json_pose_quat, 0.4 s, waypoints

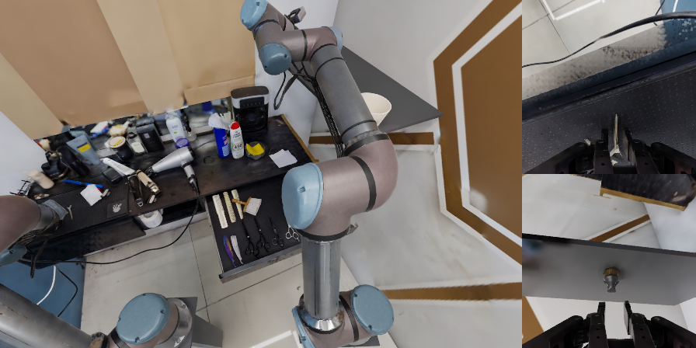R 723 -219 556, 41 -71 -58, 86 50 0, 26. L 388 882 25, 50 -2 -87, 4 100 0, 22. Camera -88 -5 921, 62 -2 -78, -3 -100 0
{"right": {"position": [0.723, -0.219, 0.556], "rotation": [0.400, 0.442, 0.770, -0.229], "gripper": 0.026}, "left": {"position": [0.388, 0.882, 0.025], "rotation": [0.257, 0.018, 0.966, -0.006], "gripper": 0.022}}

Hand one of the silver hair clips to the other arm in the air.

{"right": {"position": [0.723, -0.219, 0.557], "rotation": [0.400, 0.442, 0.770, -0.228]}, "left": {"position": [0.388, 0.882, 0.012], "rotation": [0.259, 0.019, 0.966, -0.005]}}
